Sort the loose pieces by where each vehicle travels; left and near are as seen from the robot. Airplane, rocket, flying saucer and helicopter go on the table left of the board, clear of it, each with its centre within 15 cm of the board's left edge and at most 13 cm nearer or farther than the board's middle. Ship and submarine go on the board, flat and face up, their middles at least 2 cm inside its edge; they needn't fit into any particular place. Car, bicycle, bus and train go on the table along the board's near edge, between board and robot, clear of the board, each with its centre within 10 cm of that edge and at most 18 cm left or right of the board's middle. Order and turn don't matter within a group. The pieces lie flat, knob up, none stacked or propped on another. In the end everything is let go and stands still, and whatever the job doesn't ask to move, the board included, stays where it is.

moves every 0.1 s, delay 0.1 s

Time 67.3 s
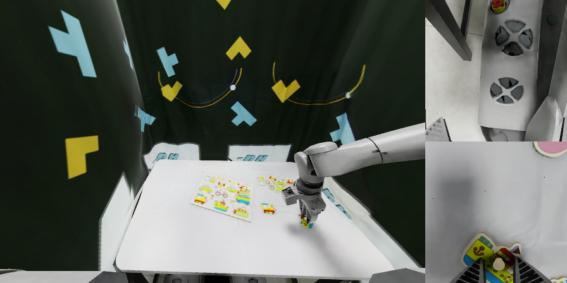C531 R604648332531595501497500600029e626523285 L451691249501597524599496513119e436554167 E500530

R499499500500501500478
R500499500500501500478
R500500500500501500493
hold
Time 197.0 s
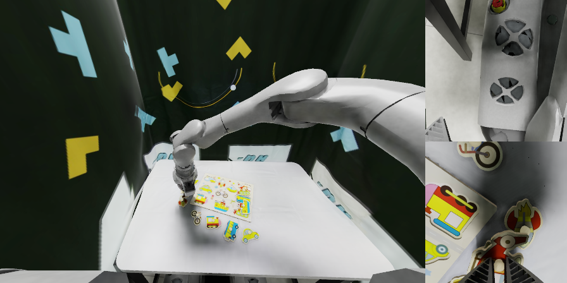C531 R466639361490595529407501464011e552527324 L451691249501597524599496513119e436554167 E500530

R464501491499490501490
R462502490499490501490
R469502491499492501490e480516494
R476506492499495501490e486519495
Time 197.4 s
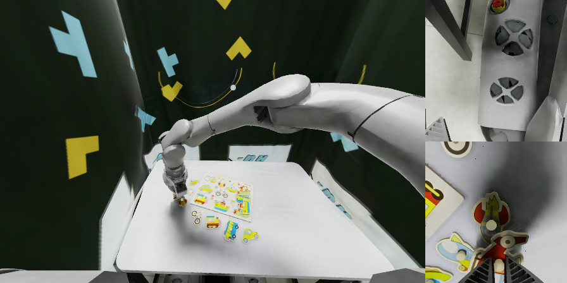C531 R454640360486595528412501453011e543529322 L451691249501597524599496513119e436554167 E500530

R484511492499497500490
R486511492
R487508493499498501490
R491506495
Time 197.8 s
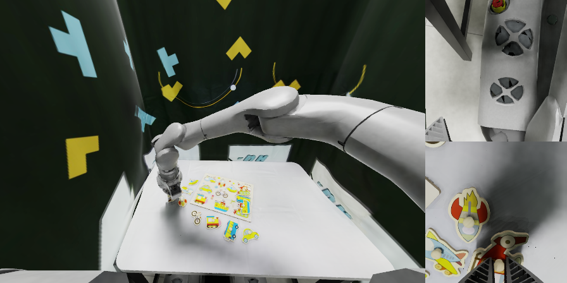C531 R448642358485595527414501449011e538535321 L451691249501597524599496513119e436554167 E500530

R495506496e499515497
R497507497e500517497
R499507495
R499505497
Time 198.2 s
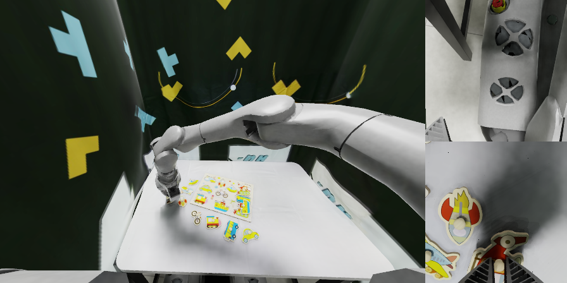C531 R447645358484595527414501448011e538539320 L451691249501597524599496513119e436554167 E500530

R497504498
R497505498
R497506497e500512497
R498505497e500513497
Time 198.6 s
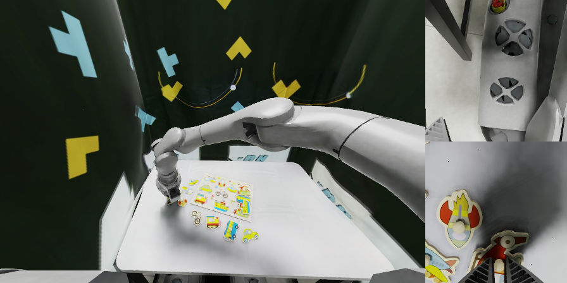C531 R447646358484595527414501448011e538540319 L451691249501597524599496513119e436554167 E500530

R499504496
R499502497
R498500498
R497499498
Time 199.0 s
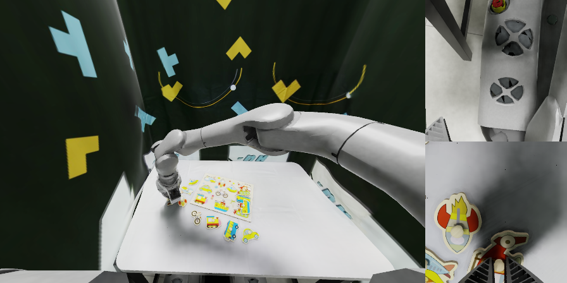C531 R447648358484595527414501448011e538543319 L451691249501597524599496513119e436554167 E500530

R497499498
hold
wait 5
R500500500500500500520
R500500500500500500520
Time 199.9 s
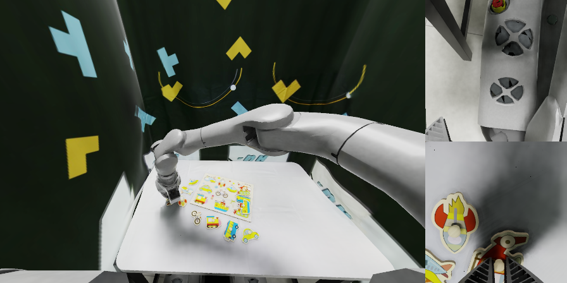C531 R446647357484595527414500448012e538543319 L451691249501597524599496513119e436554167 E500530

R500500500500500500517
hold
hold
hold
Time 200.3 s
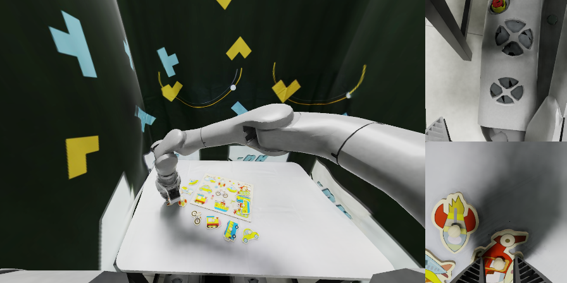C531 R446647357484595527414500448029e537543319 L451691249501597524599496513119e436554167 E500530

hold
R498483500
R496465500
R487458501
R480460502
R485476501
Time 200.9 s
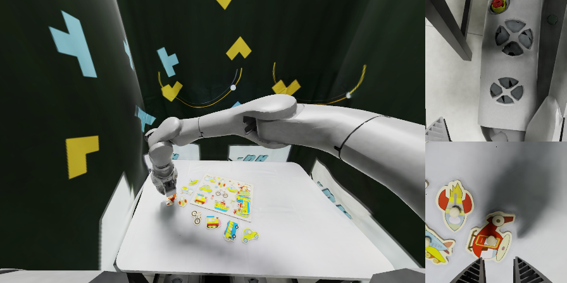C531 R443635357484595526414500449029e536538319 L451691249501597524599496513119e436554167 E500530

R494491501
Re499504499
hold
R502502501
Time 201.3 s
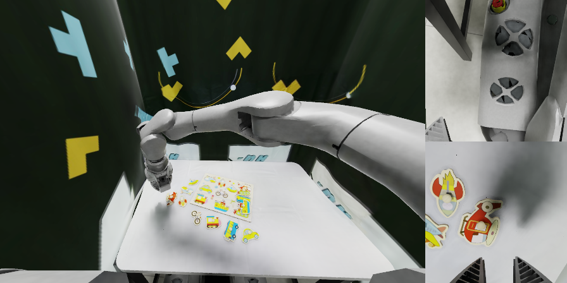C531 R440631357484595526414500448029e532537318 L451691249501597524599496513119e436554167 E500530

R502501502
R501500502
R501500501
hold
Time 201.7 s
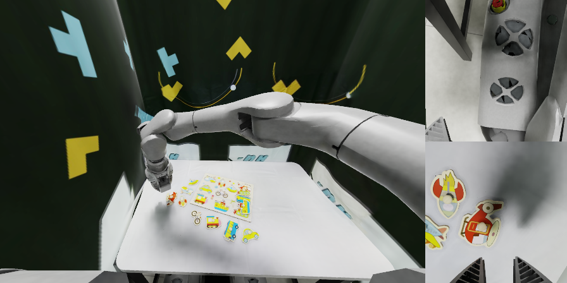C531 R440631357484595526414500448029e532537318 L451691249501597524599496513119e436554167 E500530

hold
hold
hold
hold
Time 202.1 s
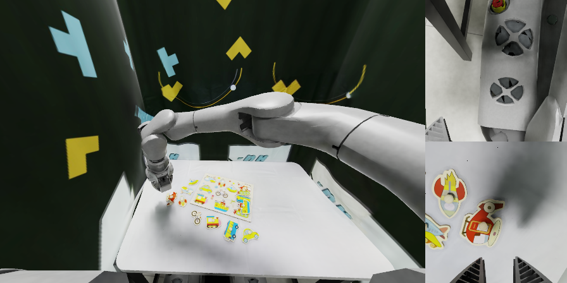C531 R440631357484595527414500448029e533537318 L451691249501597524599496513119e436554167 E500530

hold
hold
hold
hold
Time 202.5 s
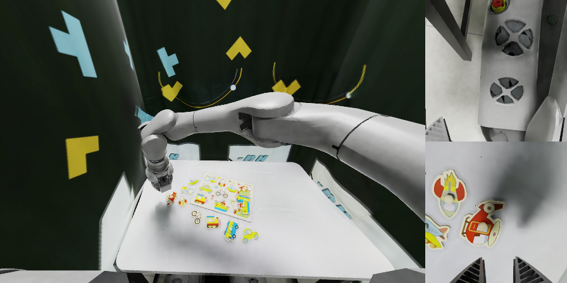C531 R440631357484595526414500448029e533537318 L451691249501597524599496513119e436554167 E500530

hold
hold
hold
hold
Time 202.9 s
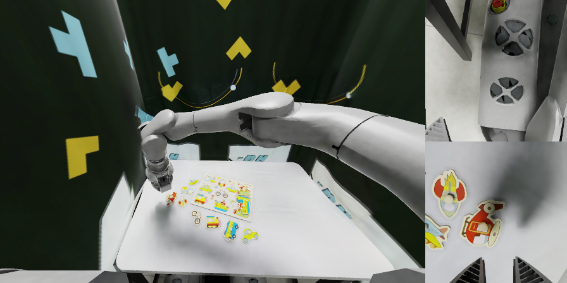C531 R440631357484595526414500448029e533537318 L451691249501597524599496513119e436554167 E500530

done
